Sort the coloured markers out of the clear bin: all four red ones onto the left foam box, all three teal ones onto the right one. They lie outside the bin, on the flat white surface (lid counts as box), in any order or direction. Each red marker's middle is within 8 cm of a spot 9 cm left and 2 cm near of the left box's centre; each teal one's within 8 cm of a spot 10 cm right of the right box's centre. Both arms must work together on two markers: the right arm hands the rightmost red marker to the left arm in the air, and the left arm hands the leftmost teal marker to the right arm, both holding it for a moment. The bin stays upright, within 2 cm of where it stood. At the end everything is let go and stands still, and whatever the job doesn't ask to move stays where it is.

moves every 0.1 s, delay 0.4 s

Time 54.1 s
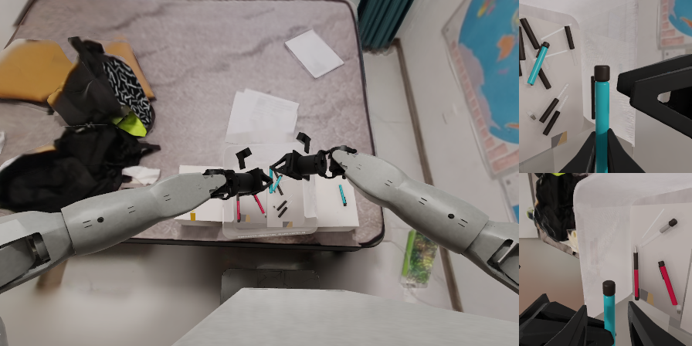C569 R511692328422561514561579499032e624625245 L509695318572564527567426499009e389613248 E500568

R493503501
R495502500
R497500500500499499469e499497505
R499499500500499499469e501496505
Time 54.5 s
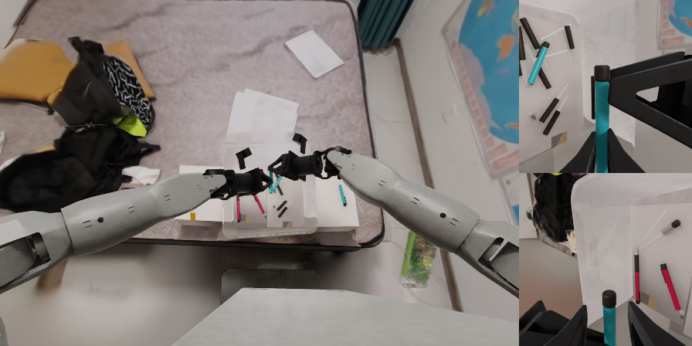C569 R509694328422561514562579499032e622627246 L509695318572564527567426499009e389613248 E500568

R501498503501500500483
R500497501500500501492
R499497500500500501492
R499498499500500500492
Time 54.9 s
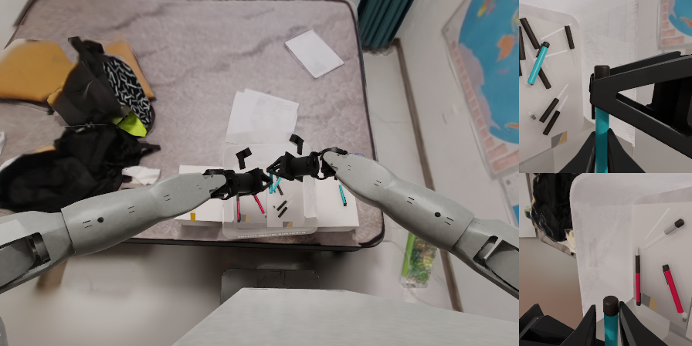C569 R507696328423562513562578499014e620627247 L509695318572564527567426499009e389613248 E500568

R499498500 L501498500
hold
hold
hold
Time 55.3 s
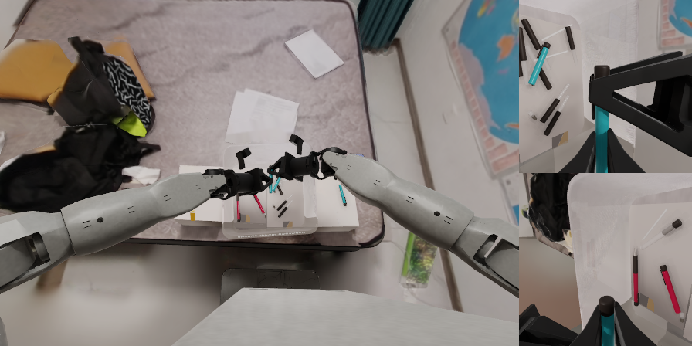C569 R507696328423562513563578500010e620627247 L509695318572564527567426499009e389613248 E500568

hold
hold
L500499500500500500522
L500499500500500500522
L500498500500500500517
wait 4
L493493498
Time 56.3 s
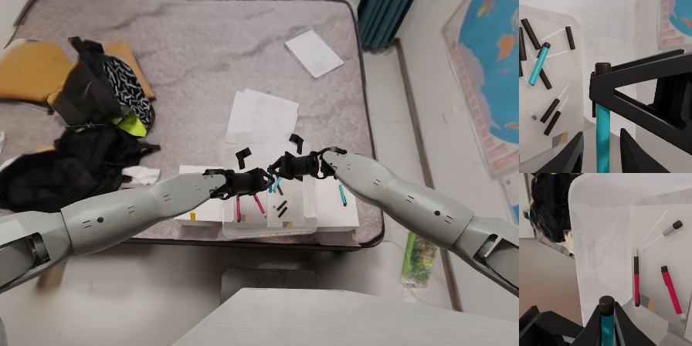C569 R507696328423562514563578499010e620627247 L509695318572564527567426499029e389612248 E500568

L487487495
L480490494500496505500
L477495495500492510500
R507494498 L487506494499489512500
R514489497 L496514493498488513500
R523485496500500499492 L504517494498489512500
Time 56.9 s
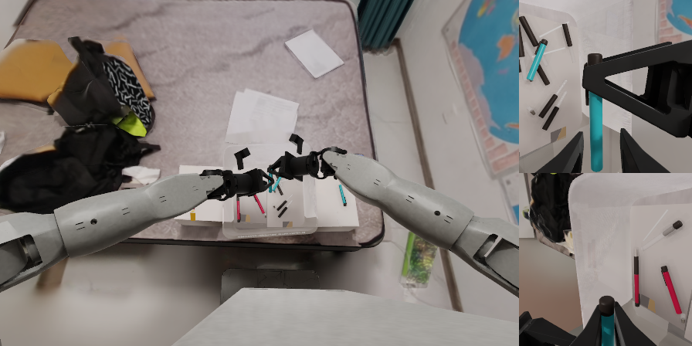C569 R507696328423562514563578499009e620627247 L508692316572564526566425498029e387611247 E500568

R536486498500501496492 L509515494497490511500
R531490499500501496492 L508511495498493508500
R531496499501501494492 L506509497498494506500e514513499
R534500499501501490492 L502512497497492508500e515514499
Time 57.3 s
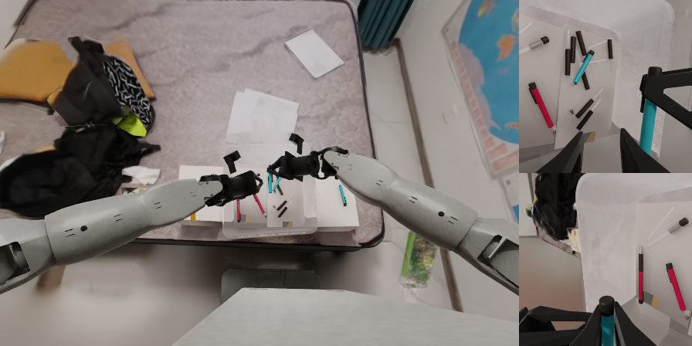C569 R506693327422561513562579500009e622626247 L499695316554576536579439510029e384610244 E500568

R536499499502501489492 L501515497497491509500
R537500500502501489492 L504514496497492509500
R540502501502501488492 L505512497497493509500
R541503503502501488492 L504513498496493508500
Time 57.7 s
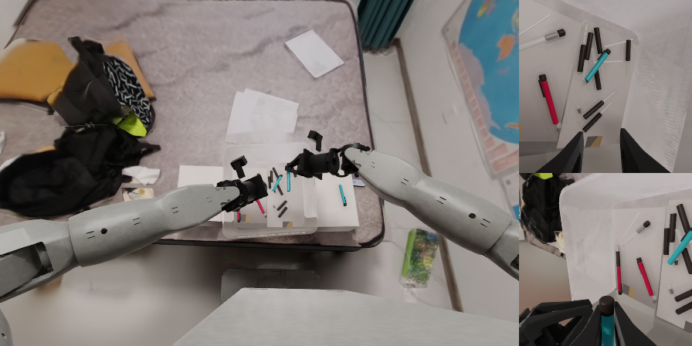C569 R521690328427567515567574499009e631620244 L502700314540583538584450521029e390615245 E500568

R539506504502500488492 L503513498496492508500
R537508503502500487492 L503513498496491509500
R534509504502500488492 L505512498496492508500e520503520
R531514501501499488492 L505514498495492508500e518489542
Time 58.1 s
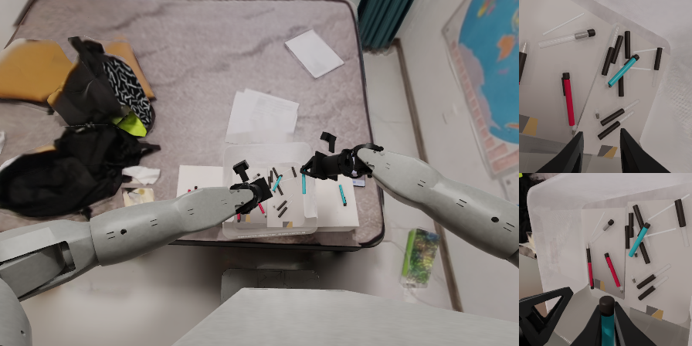C569 R535692326440578517579561500009e638615242 L500707313520590538587466535029e398621247 E500568

R531518502500499487492 L502512504495491509500
R528518502500500488492 L499507516497490510500e524471565
R526521503500500488492 L499515516498492509500e526485545
R524525502500499488492 L499525512498494507500e527500522
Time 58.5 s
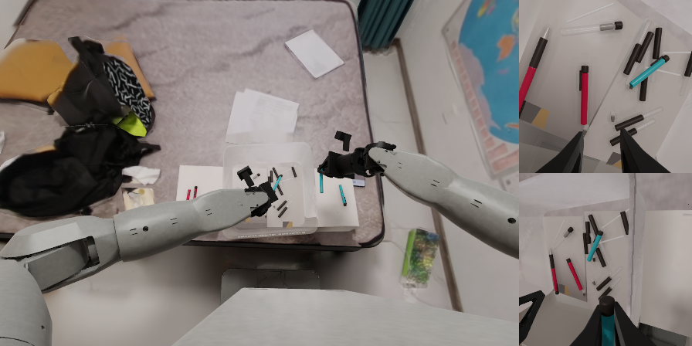C569 R549695328454586520588547501009e642611241 L501714309505594532586480547029e405624252 E500568

R523527502499499488492 L503525511500497504500
R517529502499499489492 L505520501
R512530502499499489492 L500520491e509517481
R510529502498499490492 L499515495e506516479
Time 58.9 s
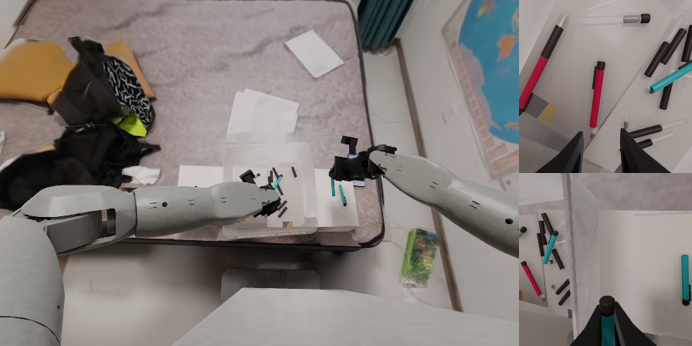C569 R561704328470593519595531501009e642611242 L500721310493596527583491556029e411619265 E500568

R505517501498499494492 L498511495
R503513503499499496492 L498507492
R504514503499499495492 L501500497
R507514504500500495492 L502499499
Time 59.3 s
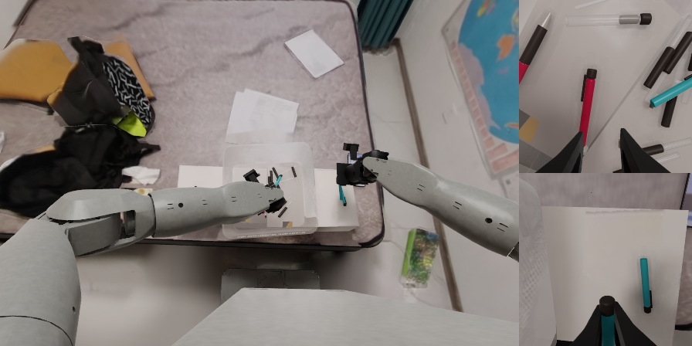C569 R570717328486598517599514501009e639614244 L502728313491596528582491557029e418624264 E500568

R502512502500500496492
R501510500499499497492
R500506500
R501504502500500498492
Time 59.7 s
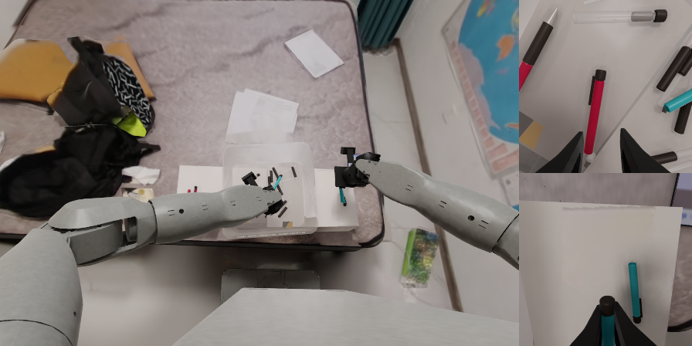C569 R572723328492599515600508502009e635617246 L500730312490596527582493557029e418626261 E500568

R502504502
R502506502500500498492e497497508
R501506501499500498492e496497509
R501503504500500498492
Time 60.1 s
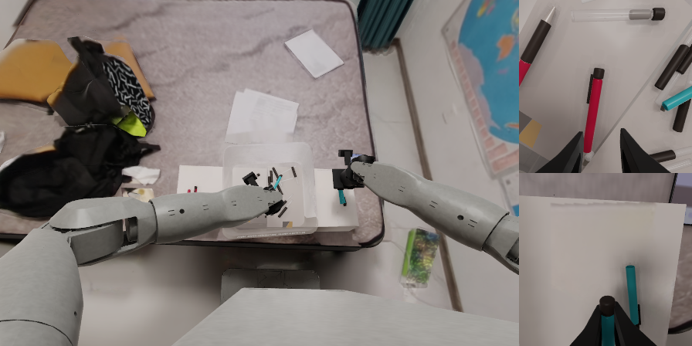C569 R573727328496599513600504502009e632618247 L501730312490596527582492557029e418626261 E500568

R500499505
R500497504
R500498502
R500498502
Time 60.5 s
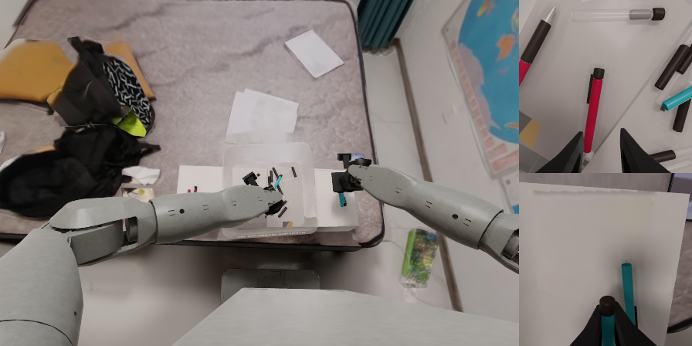C569 R574731326499599512600500503009e631618249 L501730312490596527582492557029e418626261 E500568

R500498501
hold
hold
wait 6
R500508500 L498500500498502500500
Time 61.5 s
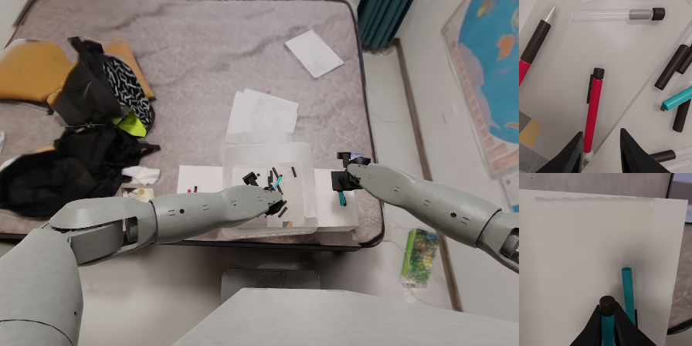C569 R574731327500599512600500503009e630619249 L501730312490596527582492557029e418626261 E500568

R500517500 L497502500497505500500
R499522501 L495504500495507501500
R498523499 L493505502495508501500e499500497
R497518497 L494508503496507501500e501503494
R498513498 L494512501497506501500
R499507498499499500515 L495519494497503501500
R501503498499499500515 L500519495
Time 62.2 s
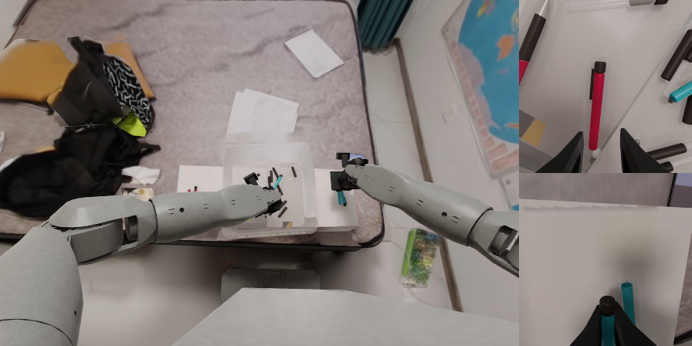C569 R574737329500599513600500502009e627621250 L501732311492597522586496550029e418626262 E500568

R500501498499500500513 L502514498
L502511498e507507491
R498490499501501501500 L500507498500501500472e504506491
R496480499502502502500 L500506496500500500472
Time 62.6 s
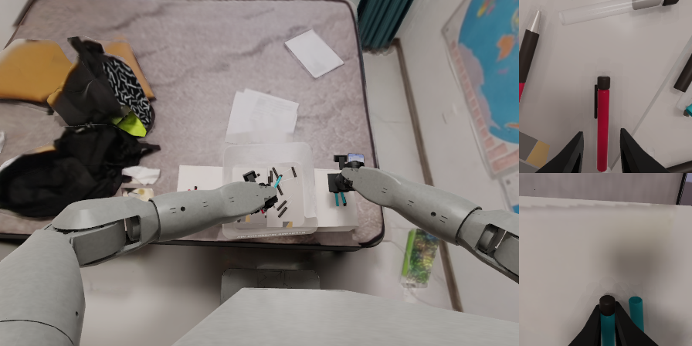C569 R574741329500599513600500503011e624623251 L498736312492598519589499545029e419627261 E500568

R493471497503503504500 L499504495499500500486
R497466498504505504500 L499503497499500500492
R501469497503505503500 L499502497500500500492
R498469496503504502500 L497496497500501500492
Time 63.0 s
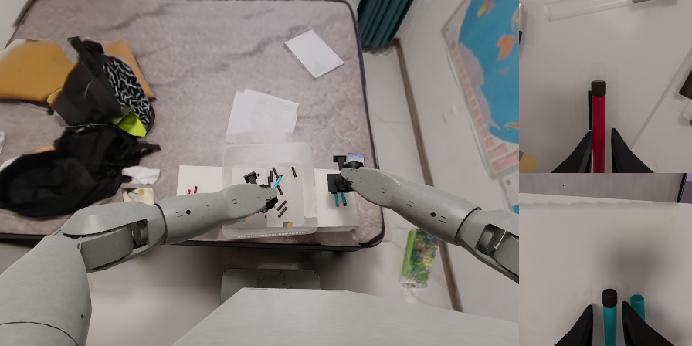C569 R572740329500599513600500503023e624622251 L499740313492598520589498545012e422629259 E500568

R494467496504504503500 L496491497
R490465496504504504500 L496486497499502500492
R495476496502503503500 L493490500
R487471497504506502500 L489475503500503500492
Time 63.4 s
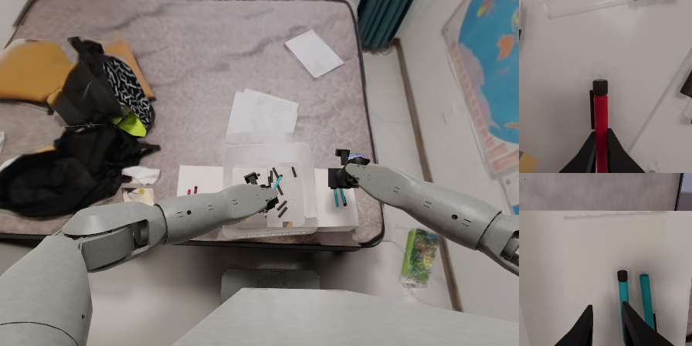C569 R569727330496598519600505497023e631619248 L499740312492598520589498545009e422629259 E500568

R476460498506509503500 L487458503501505500492
R463465497505507505500 L482454505501505500492
R463478499503506503500 L478456511501504501492e469457530
R463487499502506502500 L479456515502504501492
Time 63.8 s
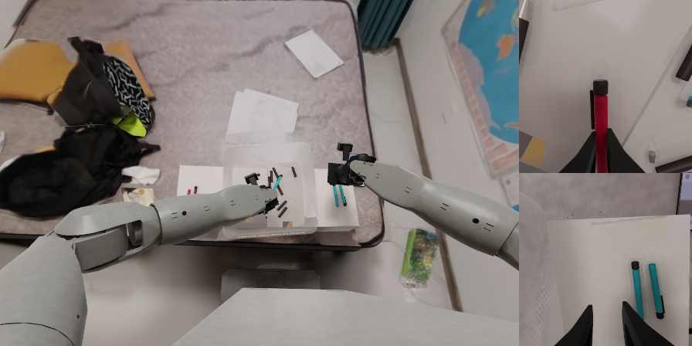C569 R565714330493596525599509492023e636616245 L499736310493598518591498542008e419627259 E500568

R471492497501503502500 L485467513502503500492
R469498496500503502500 L483470510502503500492
R467502498500505500500 L477472503500504501492
R461503499500505500500 L472471500499506501492
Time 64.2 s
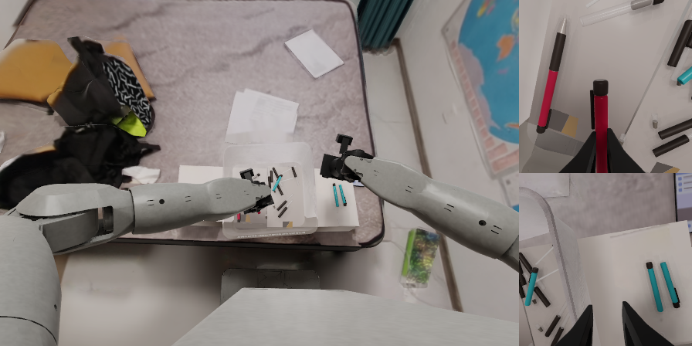C569 R558702332495594533598512482023e635617244 L495724309495598518593499536008e409618266 E500568

R468499501501503501500 L478476507501503500492
R472497512502505500500e485479547 L474479510502503500492
R470500517501507499500 L468483505501505501492
R466505517500508498500e466478557 L465482502500506500492e471492471
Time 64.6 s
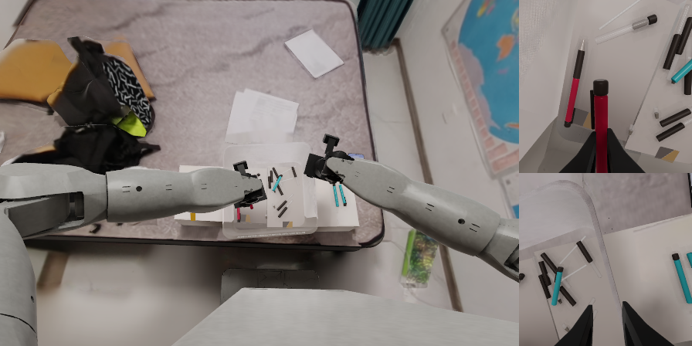C569 R546701332496593535596513476023e629621247 L490712310496598519595498530008e401607271 E500568

R470504514500506498500e469483545 L470487503500504501492e477501468
R466511509499506498500e462489540 L466495500500504501493e478501468
R467516509497507497500 L461506487498505501493
R470520508496507497500 L458506490498505501493
